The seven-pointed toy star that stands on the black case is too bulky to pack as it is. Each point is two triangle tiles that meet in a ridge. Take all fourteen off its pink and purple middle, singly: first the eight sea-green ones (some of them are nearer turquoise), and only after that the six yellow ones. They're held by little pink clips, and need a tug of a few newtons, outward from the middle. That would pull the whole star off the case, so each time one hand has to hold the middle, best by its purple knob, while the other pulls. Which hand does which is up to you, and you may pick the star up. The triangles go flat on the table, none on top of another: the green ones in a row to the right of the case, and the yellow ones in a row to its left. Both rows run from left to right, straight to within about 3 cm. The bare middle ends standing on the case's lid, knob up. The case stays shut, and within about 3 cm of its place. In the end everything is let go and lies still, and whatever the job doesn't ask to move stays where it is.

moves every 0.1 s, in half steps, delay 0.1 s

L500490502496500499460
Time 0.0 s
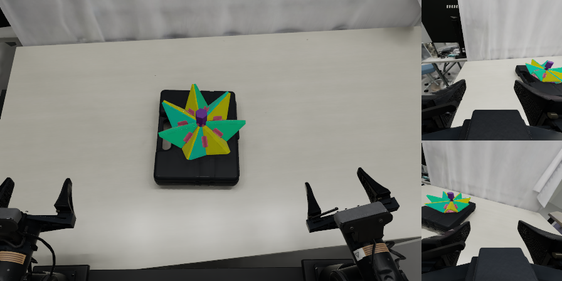C564 R564642296484521596595477521100 L422641291498524597600505501100

L499478504492500500460
L498448520478498500474
L498422532467498499493
L508406563459502502500
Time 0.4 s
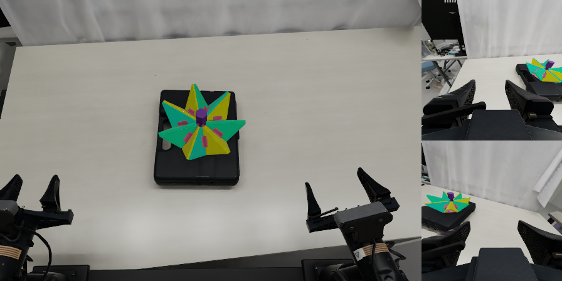C564 R564642296484521596595477521100 L422635294497534594600505501061

L519404586453508503500
L552424606448522506500
L578444616449532508500
L613474615451542508500
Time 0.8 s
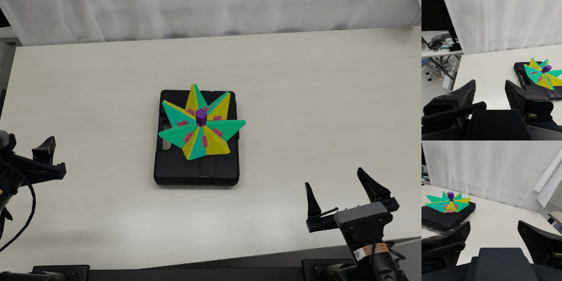C564 R564642296484521596595477521100 L426621307502556583600507493061

L633492609453546509500
L648514597457546510500
L654530586459546512500
L657546569461546512500
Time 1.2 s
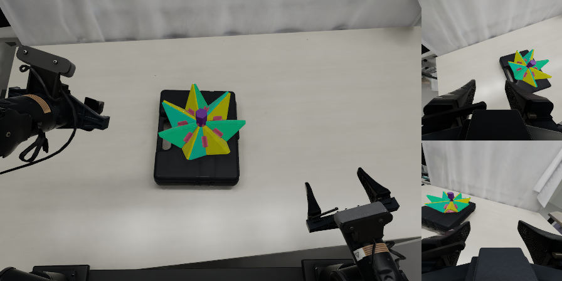C564 R564642296484521596595477521100 L447621326516577562594507467061

L662556557463546513500
L662570537465544513500
L662578525467544512500
L645578509471538512500
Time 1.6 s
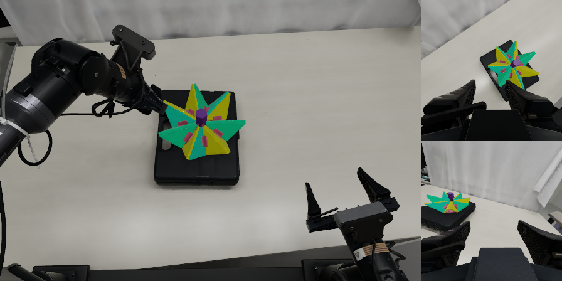C564 R564642296484521596595477521100 L473632337522589540582505443061

L631576498475536511500
L593556492482526509500
L566538489487518505500
L535516491494510501500
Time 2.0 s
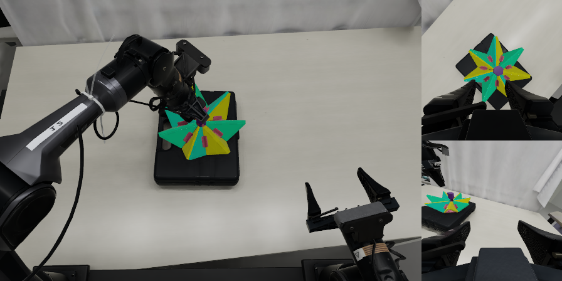C564 R564642296484521596595477521100 L492644337522595524571501429061

L518504493496506499500
L511498496
L509496496
L509496496
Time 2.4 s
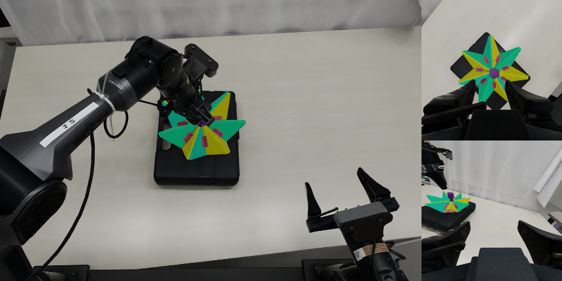C564 R564642296484521596595477521100 L494646337522595522569500428061

L507498495
L507498497
L505500497
L504500499
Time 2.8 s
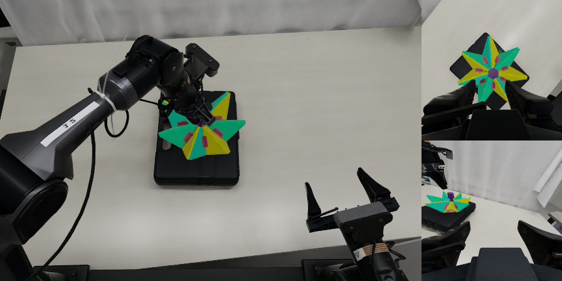C564 R564642296484521596595477521100 L495646337523595521568500427061

hold
hold
hold
hold
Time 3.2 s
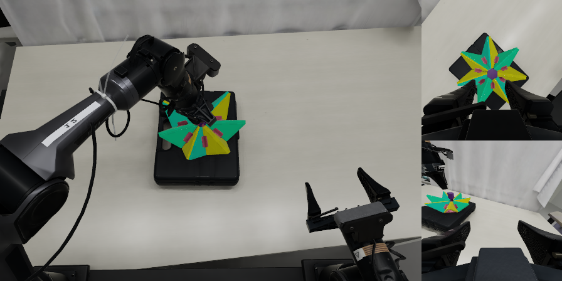C564 R564642296484521596595477521100 L495646337523595521568499427061

L506512501500500500489
L512522500500500500489
L517542506500500500494
L520556512
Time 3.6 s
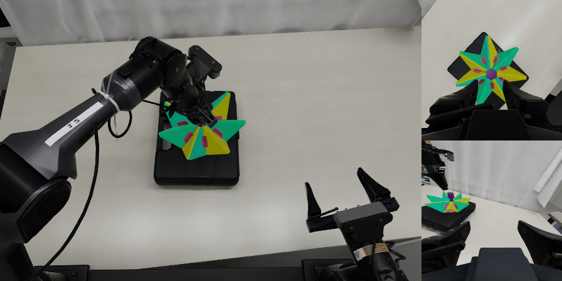C564 R564642296484521596595477521100 L496647336523595520568499426051

L517566516502500500489
L515568515502500500489
L512552513502500498494
L508538512
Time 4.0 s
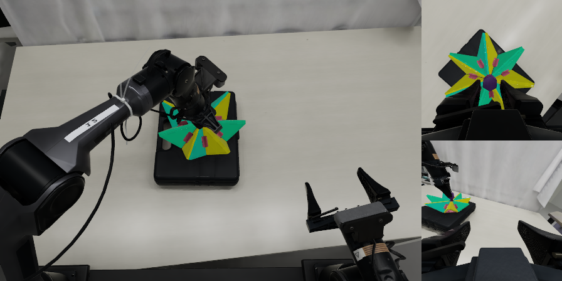C564 R564642296484521596595477521100 L500658338522596520567500426040

L504520509
L501510504
L500506502502498500460
L500506502502498500460
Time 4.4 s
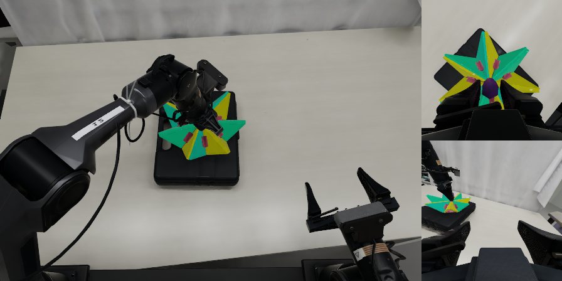C564 R564642296484521596595477521100 L500660339523595520567500426033

L500506502500498500474
L500506502500498500474
L500506502500500500474
L498496502
L498486502
L498464500
L498442500
L498436500
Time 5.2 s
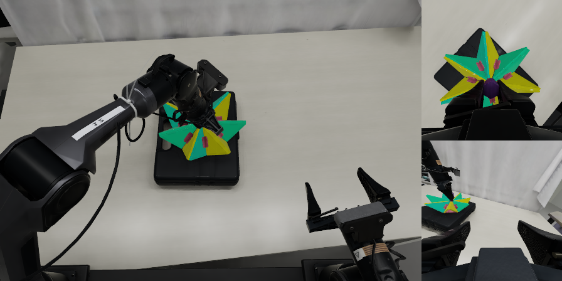C564 R564642296484521596595477521100 L500659339522596519567499426026

L499436504
L499448506505498497490
L499458504507498497490
L499464506507498497490
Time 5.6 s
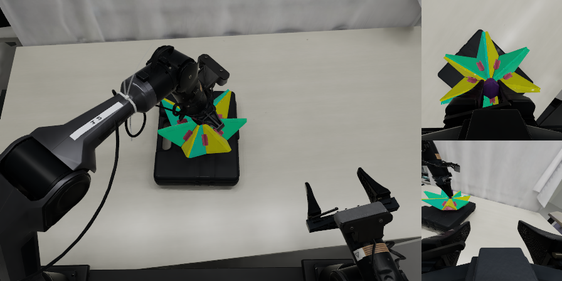C564 R564642296484521596595477521100 L500655338521596517567498426026

L499464506507500497490
L499464506507500497490
L501464506507500495490
L501468506505500497490
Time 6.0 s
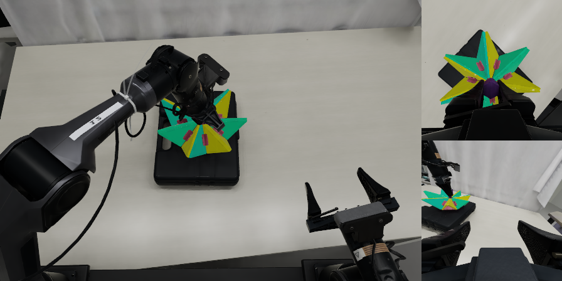C564 R564642296484521596595477521100 L500654338521596518567499426026

L501478504
L500490502
hold
hold
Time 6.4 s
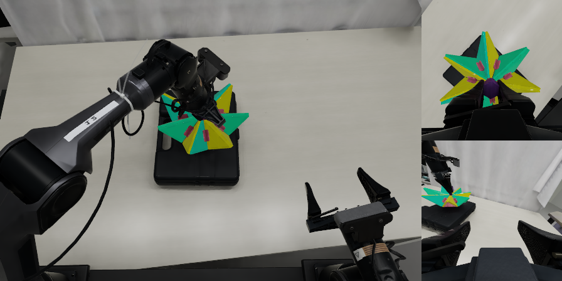C564 R564642296484521596595477521100 L500650339523595520567499426026

hold
R497492505500498500460 L498500502497490495490
R492484511500498500460 L497500504494480491490
R478464528501490494460 L499496506484454480490
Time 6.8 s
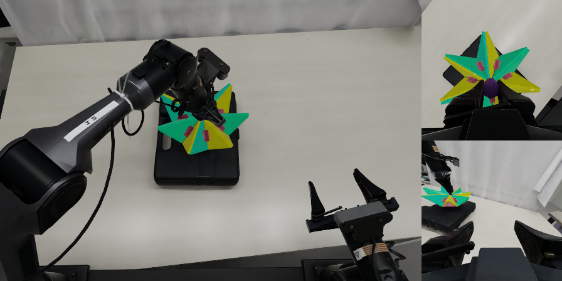C564 R564642296484522596595477521076 L500650339523595520569499427026

R465442544505484487460 L498494508475432470490
R453438552512476472469 L500492510463406460490
R445444550514470460485 L500490510457392452490
R440458543519466449500 L502490511449386449490
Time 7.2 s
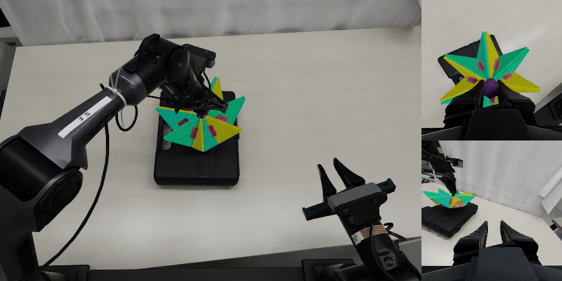C564 R559636302479524595591469528024 L499649340528594517590480460026

R439468537520464443500 L504490511447384448490
R436474534525462440500 L504492509443384452490
R432478531526460440500 L505494507438384453490
R429482530528460440500 L505494507434386452490
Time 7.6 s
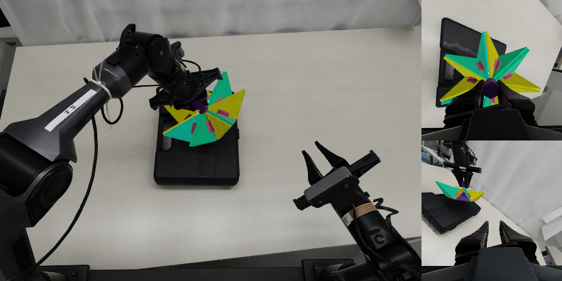C564 R551633308468525591570441541022 L498647342541590514585457530026

R427484530528460440500 L507492506432388453490
R427488530532462441500 L507490506430390453490
R427490530534464446500 L507490506428392455490
R425494528533464450500 L507490504429400457490
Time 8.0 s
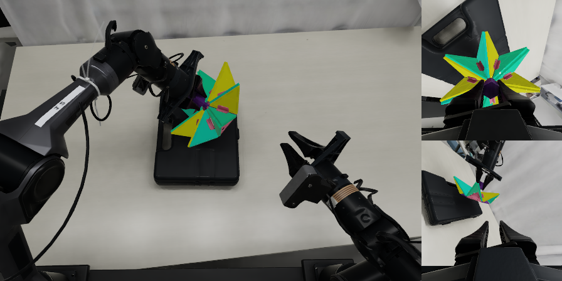C564 R539632313455526586534416543022 L498646343553584511538465586026

R425496528532466451500 L509492504431408459490
R425506538524470460500 L509494504445430468490
R425514548517474467500 L508494502460448476490
R440514545508482479500 L506496501477470485490
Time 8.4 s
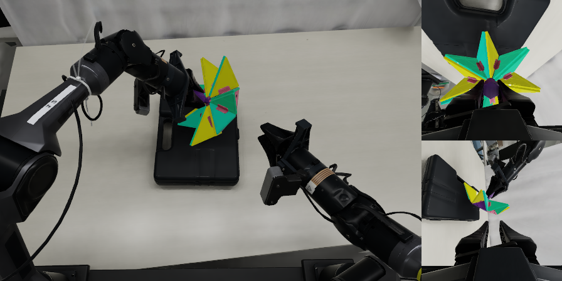C564 R528634318446528580501406534022 L498645344561578511489494599026

R454516537502488488500 L506498501487484491490
R471504521503494496500 L506500501493492494490
R482498511 L506500501497494495490
R489494504 L506500501497496495490
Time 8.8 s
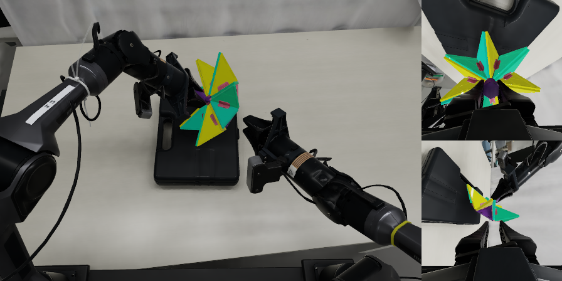C564 R521638323444533576491406534022 L498645344562577512480501598026

R493494505 L504500501499496496490
R493494503
R493494503
R495494503
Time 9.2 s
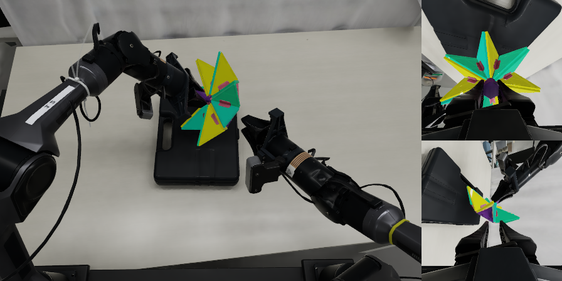C564 R521638323444532576491406533022 L498645344563576512479502598026

R497496504
hold
hold
hold
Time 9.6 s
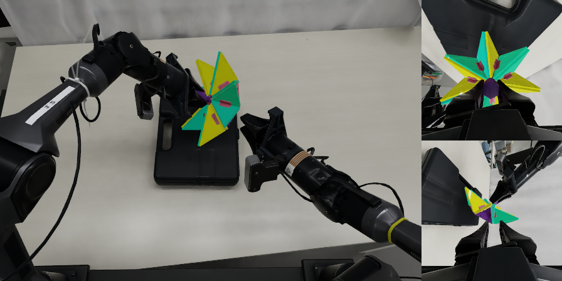C564 R520637324443531576492406533022 L499645344564576512478502598026

hold
R488502508498498498500
R474504517496496497500
R468510526496496497500
R469520530493496496500
R474522529493498494500
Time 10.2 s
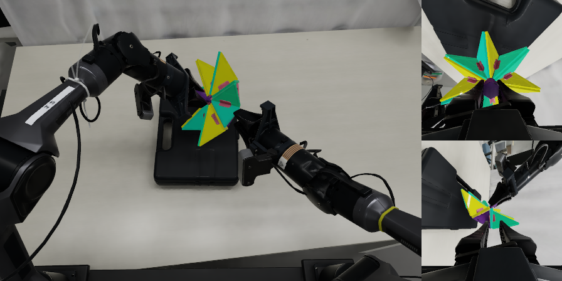C564 R517638327442532575491406533022 L499645344564576513478502598026

R476520528495498497500
R482516519
R487514512
R493506505498498498478
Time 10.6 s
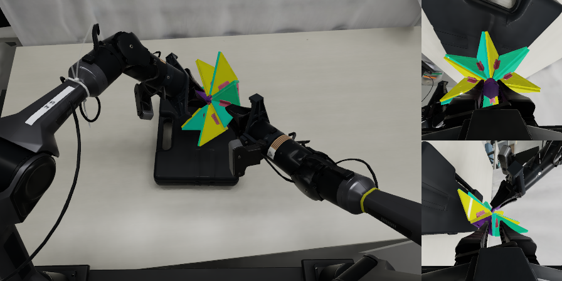C564 R513641332442536574490407536022 L499645344564576513478502598026

R496500501500498498478
R498500500500498498491
hold
hold
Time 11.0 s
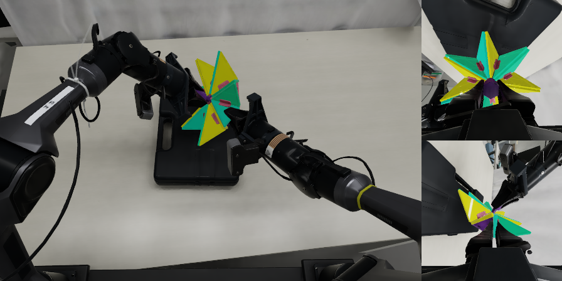C564 R513642332442536573489408537004 L498645344564576513478502598026

hold
R506494489
R512490480502500500497
R532478453505502503497
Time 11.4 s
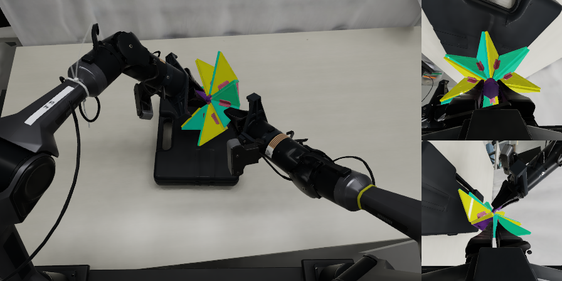C564 R513641332442536573489408537004 L499645344564576513478502598026

R551468429511502506497
R572468415513506509497 L494504507
R587474414514510509497 L494506507
R580502449507514506497 L500506502
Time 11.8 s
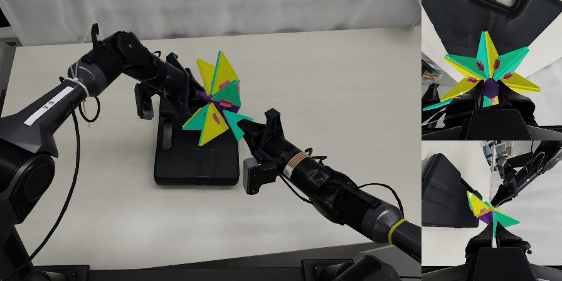C564 R520636321442530575492405531004 L499644344564576513478502598026

R568526485498518502497 L502504500
R546566536483522494497 L502502498500504500490
R531592570474524489497 L502500498502504500490
R529620588466526485497 L502500500517518506490
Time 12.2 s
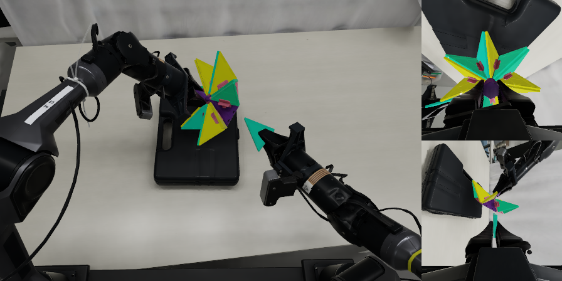C564 R530641319449533580495406535004 L498645344564576513478502597026

R534636595465528483497 L504498503531530508490
R539634579468526485497 L503500505556554517490
R542632566472524486497 L505500507573568523490
R536614544480520488497 L505500505578574528490
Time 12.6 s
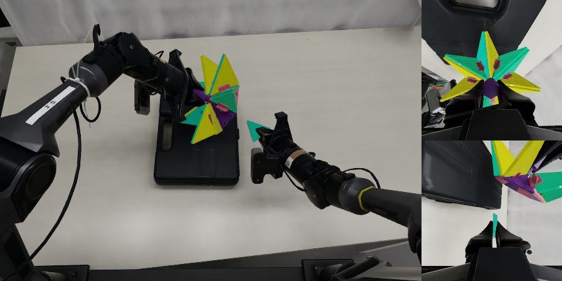C564 R535665333464554576492417555004 L498646345562577515497483599026

R529598530486514491497 L505496505574572527490
R519564516493510494497 L505492503557556522490
R514536509498506498497 L504492503542540515490
R509512504 L502492500525522509490
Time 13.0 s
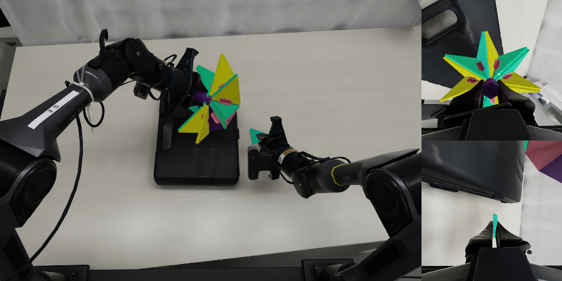C564 R538681337472563573492423563004 L499646346559578521537451579026

R507502504 L502492498513510505490
R508500502 L502492498508504502490
R508502502 L503492496
R508502502 L503492496
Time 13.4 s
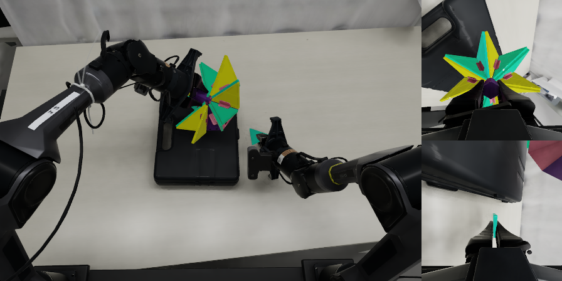C564 R538681337472562573492423563004 L499647347558579522541449576026

R508502500 L503490496
R506502499 L502492498
R504502499 L502494500
hold
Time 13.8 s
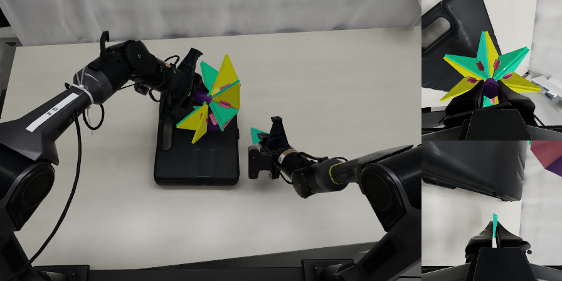C564 R539681338473562574493422562004 L499645346558578523541448575026

R501502496
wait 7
R500500498500500500540
R501500496500500500540
R508500479500500500536
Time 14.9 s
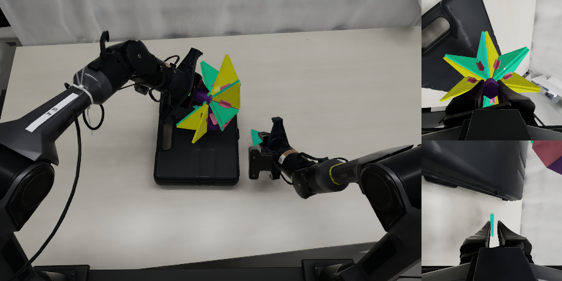C564 R539681337473562574493423563024 L499645346558578523541447574026

R514498462500500500516
R507480455505498503500
R497460456509496506500
R471420470517492516500
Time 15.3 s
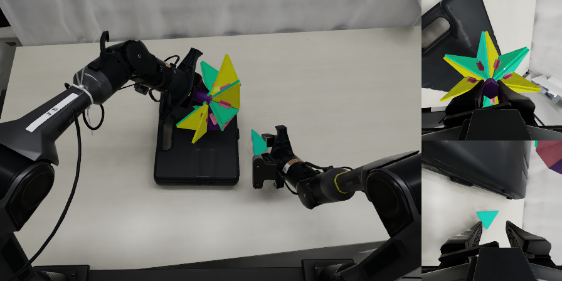C564 R541681331473563573492423563049 L499645346558578523541447574026

R451392480520488520500
R437364477523484527473
R431352466523480529473
R434352454523478529485
